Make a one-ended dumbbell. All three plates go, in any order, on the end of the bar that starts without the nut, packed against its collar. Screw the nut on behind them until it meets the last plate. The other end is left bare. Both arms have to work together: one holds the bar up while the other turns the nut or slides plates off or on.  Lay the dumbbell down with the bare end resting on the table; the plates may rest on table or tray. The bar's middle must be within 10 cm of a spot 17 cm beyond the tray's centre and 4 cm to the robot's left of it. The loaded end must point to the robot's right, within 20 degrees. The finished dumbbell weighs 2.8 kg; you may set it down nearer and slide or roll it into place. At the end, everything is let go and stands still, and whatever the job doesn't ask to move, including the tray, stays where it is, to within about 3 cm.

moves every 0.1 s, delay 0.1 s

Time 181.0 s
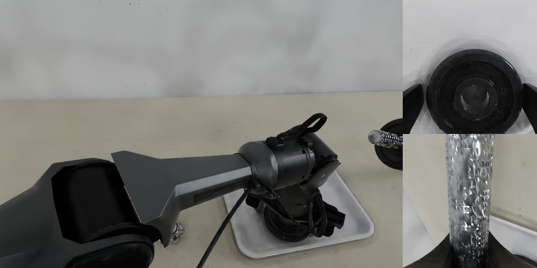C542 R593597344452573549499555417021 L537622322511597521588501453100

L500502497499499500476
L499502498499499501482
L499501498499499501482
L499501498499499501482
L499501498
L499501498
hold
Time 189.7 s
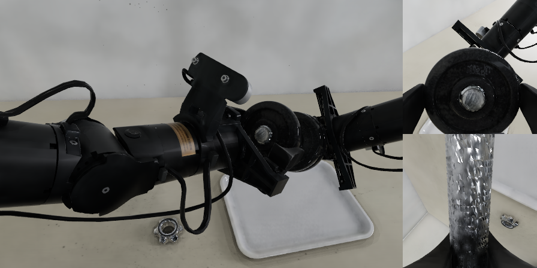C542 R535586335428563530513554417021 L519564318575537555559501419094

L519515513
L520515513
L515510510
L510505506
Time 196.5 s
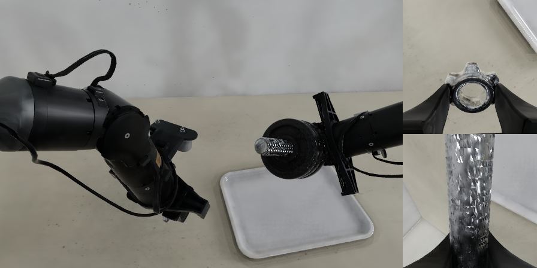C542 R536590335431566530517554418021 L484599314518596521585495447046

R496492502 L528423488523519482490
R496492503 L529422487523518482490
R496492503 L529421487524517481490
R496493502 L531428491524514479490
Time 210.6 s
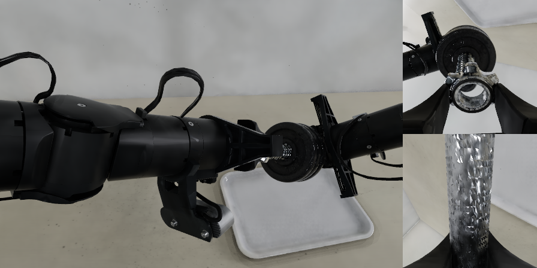C542 R536591335432568529518554418021 L514565316570550551429546553046

R496489503501501503490 L508504503
R496489503501501503490 L506503502500500500490
R496488503502501503490 L505503502509506506490
R496488503502500503490 L505503502517512512490
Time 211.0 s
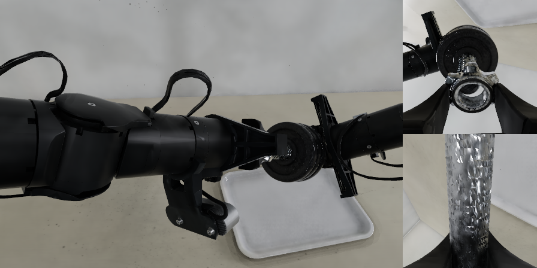C542 R536591335433568530518554418021 L515566317570550551429545554046

R496489503501500503490 L505503502539527527490
R495488503501500503490 L504503502557540539490
R495488502501500503490 L504504502576552552490
R495488502501500503490 L503504502586559559490
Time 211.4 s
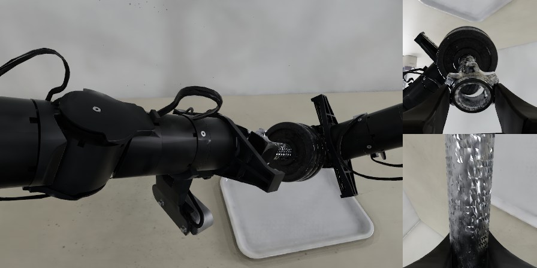C542 R536591335433568530518554418021 L516566316571551549445497584046

R495488502502500503490 L503503503592563562490
R495488502502500503490 L503502504594565563490
R495488502502500503490 L503502505595565563490
R495488502502500503490 L503501505595566563490
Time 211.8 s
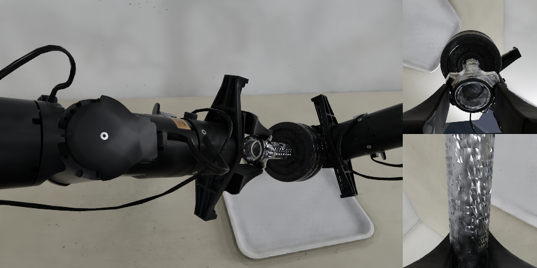C542 R536591335433568530518554417021 L516567314570554546536417542046

R495488502502500503490 L504499506595566562490
R495488502502500503490 L504498506595566562490
R495488502502500503490 L505496506603572567504
R495488502501500503490 L505496505611579572500
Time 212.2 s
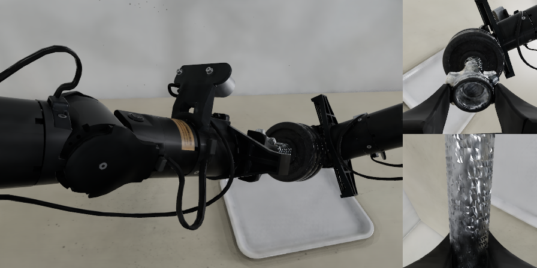C542 R536591335433568530518554418021 L515569315567556549567482428046

R495488502501500503490 L506496504616583577500
R495488502502500504490 L507496502617585578500
R495488502502500504490 L507496501617585579500
R495488502502500503490 L507497500616585579500
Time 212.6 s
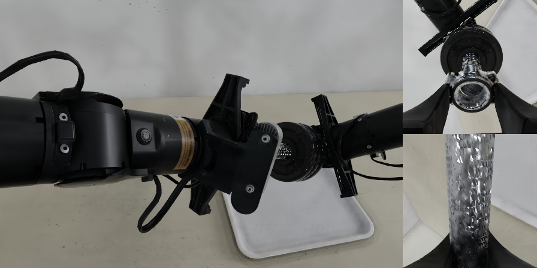C542 R536591335433568530518554418021 L515567317568551552445583489046

R495488502501500503490 L507499499616584580500
R495488501501500503490 L506501499605576573500
R495488501501500503490 L505502499579557555500
R495488501502499503490 L504503499545533532500
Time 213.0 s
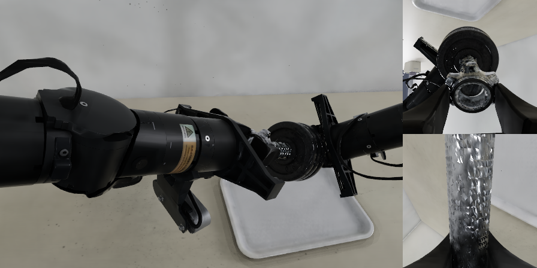C542 R536591335433568530517554417021 L517566316571550550450486585046

R495488502502499503490 L504503499519516514500
R495488502502499503490 L503503500506506505500
R495488502502499503490 L503503500502503502500
R495488502502499503490 L503503500501502502500
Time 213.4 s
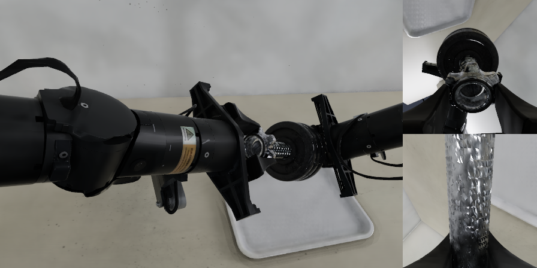C542 R536591335433568530517554417021 L517566316571551549472457586046

R495488502502499503490 L503503500
R495488501502499503490 L503502500
R495488502502499503490 L503501500
R495488502502499503490
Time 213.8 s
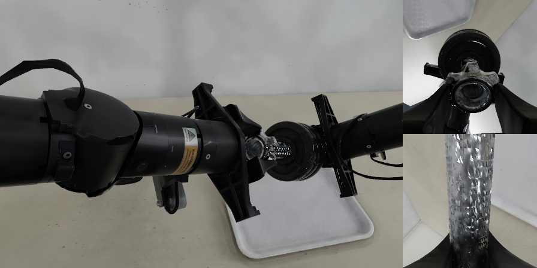C542 R536591335433568530517554417021 L517567316571551548474456586046

R495488502502499503490
R495488502502499503490
R495488502502499503490
R495488502502500503490
R495488502502499503490 L500499500
R495488502502499503490 L499498500
R495488502502499503490 L499499500500500500530
R495488502502499503490 L500499500500500500530
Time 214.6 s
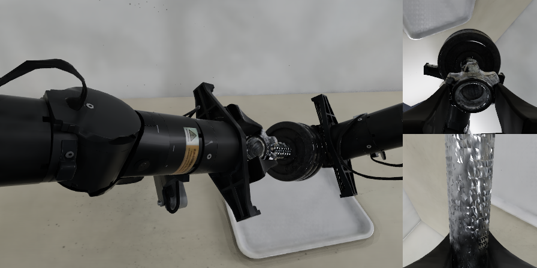C542 R536591335433568530517554417021 L518567316571551548474456586051

R495488502502500503490 L499499500500500500519
R495488502501500503490 L498501499
R495488502501500504490 L498502499
R495488502501500504490 L498502499
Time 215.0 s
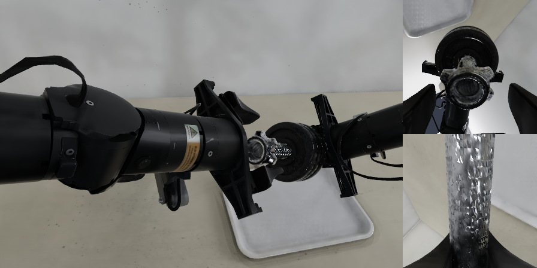C542 R536591335433568530518554418021 L518566316572550548474455586075

R495488502501500504490 L498502499
R495488502501501504490 L499502499456470471500
R495488502501501504490 L499502499412441441500
R495488502500501504490 L499502499378417417500
R495488502500501504490 L499503499366409410500
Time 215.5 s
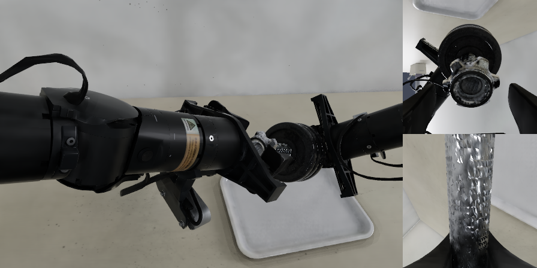C542 R536591335433568530518554418021 L518565316572550549437517576075

R495488502500501504490 L499503500364407408500
R495488502501501504490 L498504500363406409500
R495488502500501504490 L499504499362406408500
R495489502500501504490 L500503498362406407500
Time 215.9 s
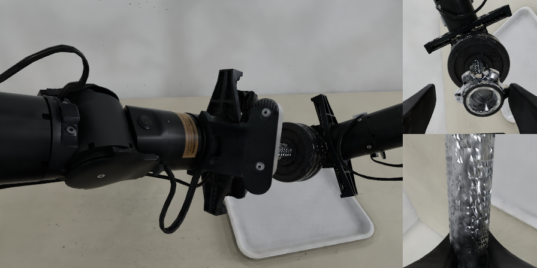C542 R536591335433568530518554418021 L517566317569551551506567426075

R495488502500501504490 L501502499363406407500
R495488502501501504490 L501502499363406407500
R495488502500501504490 L500503499363406407500
R495488502500501504490 L500503500363406407500
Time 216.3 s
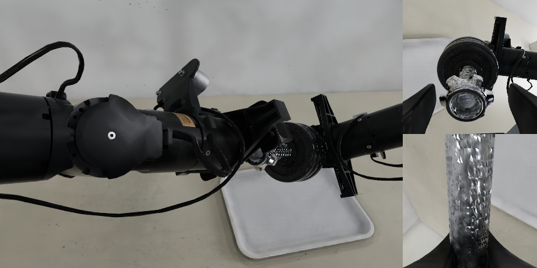C542 R536591335433568530518554418021 L517567316570553548559419503075

R495488502500501504490 L500503500364406408500
R495488502501501504490 L500503500384419422500
R495488502501501504490 L500503500408435438500
R495488502500501504490 L501502500447462464467
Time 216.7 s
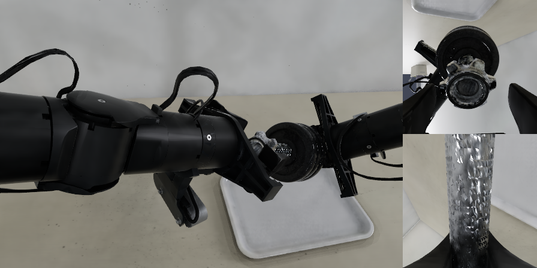C542 R536591335433568530518554418021 L517566317571550549440508580075

R495488502500501504490 L501502499474482483467
R495488502500501504490 L501502499492494494480
R495488502501501504490 L501502499497498498500
R495488502501501504490 L501502499498498499500
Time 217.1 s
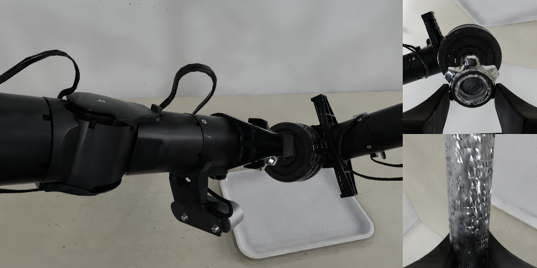C542 R536591335433568530518554418021 L517566317570550550429544556046

R495488502501500504490 L501502500
R495488502501501504490 L501502500541529528506
R495488502501501504490 L502502500585559558500
R495488502500501504490 L502503500619583581500
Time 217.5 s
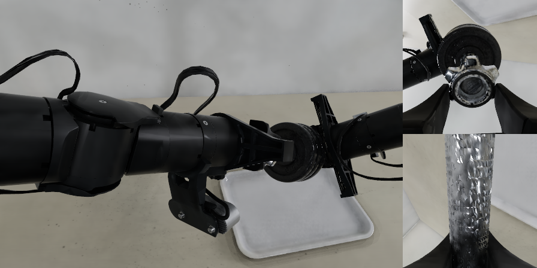C542 R536591335433568530518554418021 L517566317571550550434523571046

R495488502500501504490 L501504501631591589500
R495488501501500504490 L499503503634593590500
R495488501502499503490 L498502505635593590500
R494488501502498503490 L498500506635594590500
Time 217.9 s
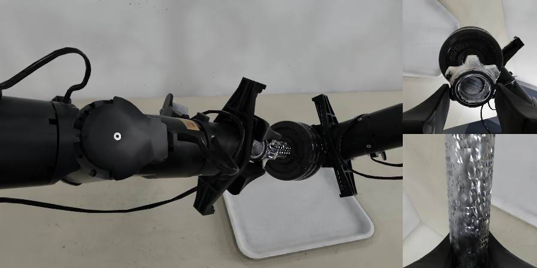C542 R537591335433568531516553417021 L518568315570555546552417520046

R494488500502498503490 L500496506636595589500
R494488500502498503490 L502493506635596588500
R493488500502498503490 L504491504635597588500
R493489501502499503490 L506490502634597589500
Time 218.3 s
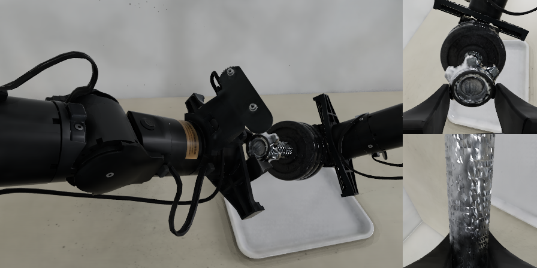C542 R537591335433568531517554418021 L516570318566556551520552417046

R494489502501500503490 L507492500633597589500
R494488502500501504490 L507494498632597590500
R495488502500501504490 L505498498624590585500
R495488503501501504490 L503500499590564562500
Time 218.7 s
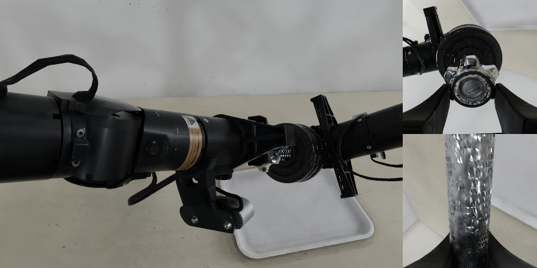C542 R536591335433568530519554418021 L518567318571550550431534563046

R496488503501501504490 L501502501554538537530
R496488503501501504490 L500502503529519520530
R496488503501501504490 L499502503471479481518
R496488503501502504490 L499501503421444447500
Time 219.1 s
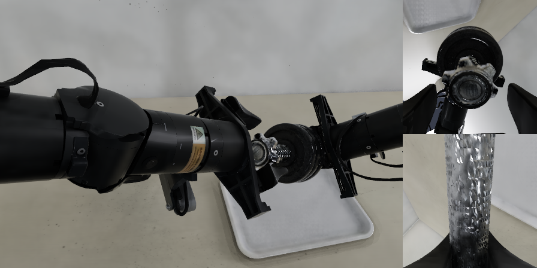C542 R536591335433568529519554418021 L519567316572551547467465588074

R496488503501502504490 L499501502383417422500
R496488503500501504490 L499501503369408413500
R496488503501501504490 L498502503366406411500
R496488503501502504490 L498503503365406411500
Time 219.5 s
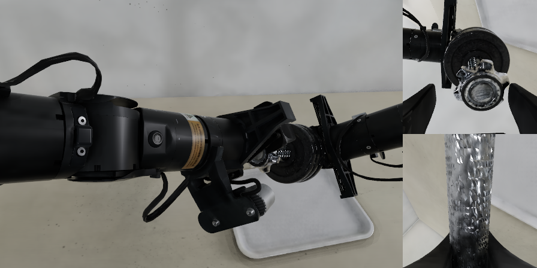C542 R536591335433568529519554418021 L519567318570550550442582499075

R496488503501502504490 L499502501365406410500
R496488503501502504490 L499502501365406409500
R496488503501501504490 L500502500365406409500
R496488503501501504490 L500502501365406409500
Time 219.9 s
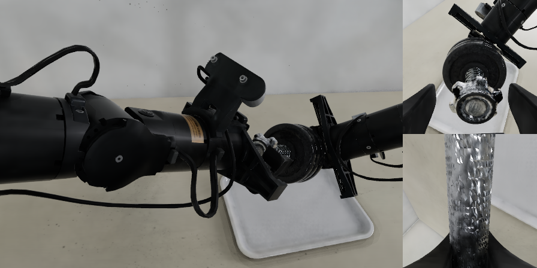C542 R536591334433568529519554418021 L518568317569553550566483427075

R496488503501502504490 L500502500365406409500
R496488503501502504490 L500501500366406409500
R496488503501502504490 L500501500367406409500
R496488503501502504490 L501501500386420423500
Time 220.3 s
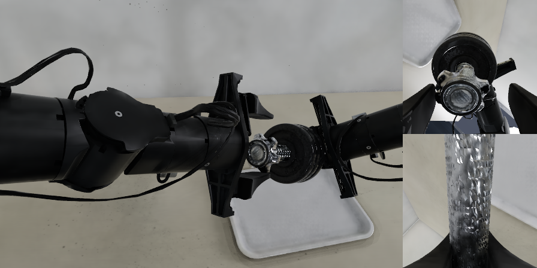C542 R536591334433568529519554418021 L519567317571552548491440579075

R496488503501501504490 L501501500411437439500
R496488503501502504490 L501500501492494494467
R496487503501502504490 L502500501562543541467
R496487504501502504490 L502500501611578575480
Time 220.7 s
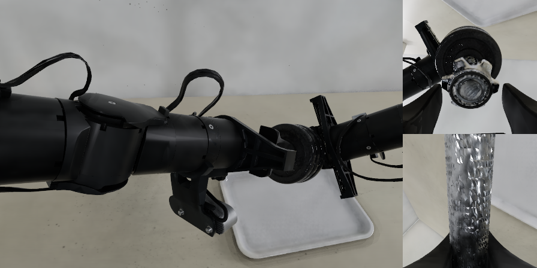C542 R536591334433568529519554418021 L519567317571551549436518574054

R496487503501501504490 L501501502629590587500
R496488503501501504490 L500502504634593589500
R496488502502500503490 L499500505635594590500
R496488501502499503490 L499498506635595589506
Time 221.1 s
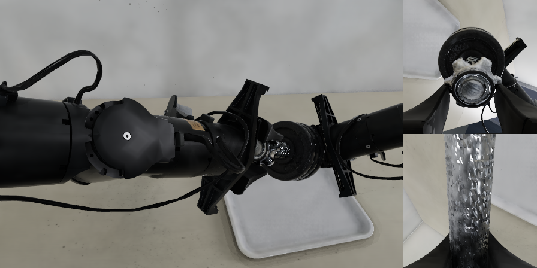C542 R536591335433567531515553417021 L519570315570555546552417521046

R495489501502498502490 L500495506635596589500
R494489500502498502490 L502493505635597589500
R494489501502498502490 L504491503635598589500
R494489501502498502490 L507490501634599589500
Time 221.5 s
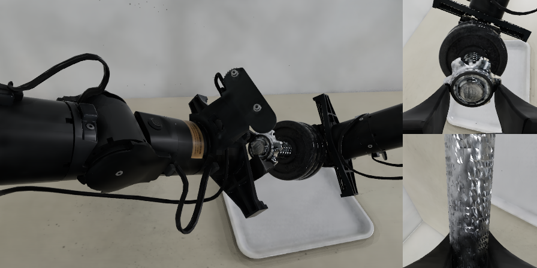C542 R537591335433567530516554417021 L517571319566556551521551417046

R494488502502500503490 L508491499633599589500
R495488503501500503490 L507494497632598590500
R495488503501501503490 L506497497624591585500
R496487504501501504490 L503500498590566562500
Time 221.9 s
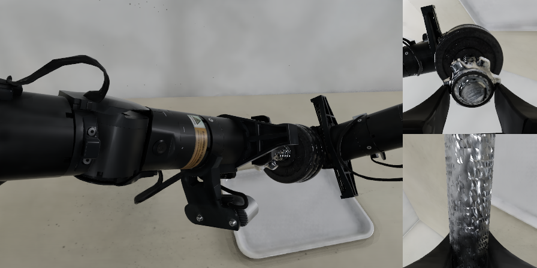C542 R536591334433568529519554418021 L519568319570551550430535563046

R496487504501501504490 L501502501554539537529
R496487504502501504490 L500502502529520520529
R496487504502501504490 L500502502471479481518
R496487504502501504490 L500501502421443447500
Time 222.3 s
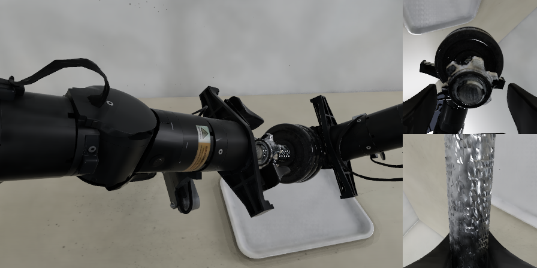C542 R536591334433568529519554418021 L520568317572552547468465588073

R496487504501501504490 L500501502383417422500
R496487504501501504490 L498502503370407413500
R496487504501502504490 L498502503366405412500
R496487504501502504490 L498503502365405411500
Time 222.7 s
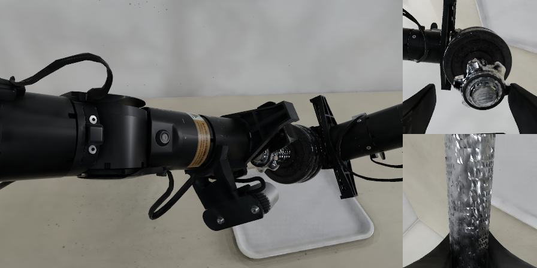C542 R536591334433568529519554418021 L520568319570551550442581499074

R496487504501502504490 L500502500365405410500
R496487504501502504490 L500502500365405409500
R496487504501502504490 L500501500366405409500
R496487504501502504490 L501501500366406409500
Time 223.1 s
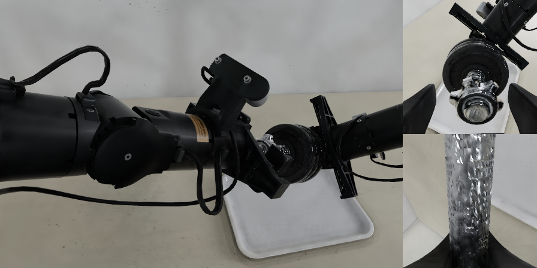C542 R536591334433568529519554418021 L519569318568554549566482427074

R496487504501502504490 L501502500366406409500
R496488504501501504490 L501502500367406409500
R496487504501502504490 L501501499367406409500
R496487504501502504490 L501500500387419423500
